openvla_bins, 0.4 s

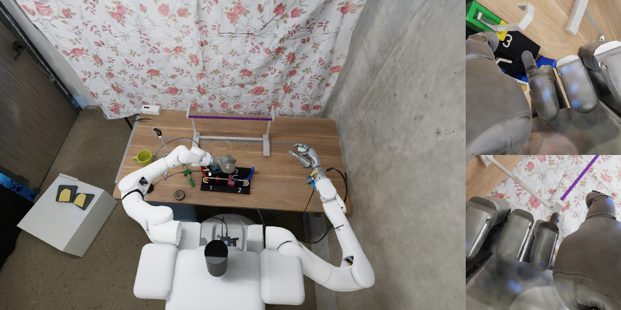R 305 -27 1263, -84 -25 47, -53 53 -66, 42, tips -65 -135 237, -61 -187 238, -29 -143 139, -8 -144 135, 11 -149 126. L -32 61 1448, 2 -20 98, 100 5 -1, 34, tips -65 145 221, -65 191 223, -33 154 124, -12 156 120, 8 162 113. Camera 1420, 0 -51 -86

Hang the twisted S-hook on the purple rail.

128 128 128 128 128 128 120 128 128 128 128 128 128 128 128 128 128 128 128 128 128 128 135 128 132 131 130 132 88 128 128 128 128 128 128 128 128 128 128 128 128 128 128 128
